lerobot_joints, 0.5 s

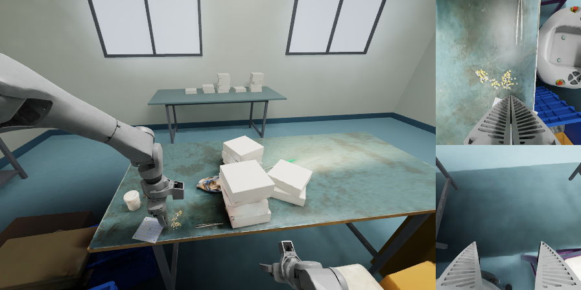R joints -67 0 0 -102 -1 -55 1, 438 -224 -193, 50 1 -87, 1 -100 0, 119. L joints -61 33 147 -96 -62 35 -31, 495 240 25, 1 0 -100, -99 -13 -1, 0. Base. Camera 44 27 655, 86 0 -50, -1 -100 0
{"right_j1.pos": -66.8, "right_j2.pos": 0.5, "right_j3.pos": -0.2, "right_j4.pos": -101.8, "right_j5.pos": -0.8, "right_j6.pos": -55.1, "right_j7.pos": 0.6, "right_grip.pos": 99, "left_j1.pos": -61.2, "left_j2.pos": 32.8, "left_j3.pos": 147.4, "left_j4.pos": -95.9, "left_j5.pos": -62.5, "left_j6.pos": 34.6, "left_j7.pos": -30.5, "left_grip.pos": 0, "forward.pos": 0.0, "left.pos": 0.0, "turn_left.pos": 0.0}

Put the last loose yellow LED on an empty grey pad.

{"right_j1.pos": -66.8, "right_j2.pos": 0.5, "right_j3.pos": -0.2, "right_j4.pos": -101.8, "right_j5.pos": -0.8, "right_j6.pos": -55.1, "right_j7.pos": 0.6, "right_grip.pos": 99, "left_j1.pos": -62.2, "left_j2.pos": 33.4, "left_j3.pos": 150.2, "left_j4.pos": -96.3, "left_j5.pos": -56.7, "left_j6.pos": 29.1, "left_j7.pos": -33.3, "left_grip.pos": 0, "forward.pos": 0.0, "left.pos": 0.1, "turn_left.pos": 0.0}
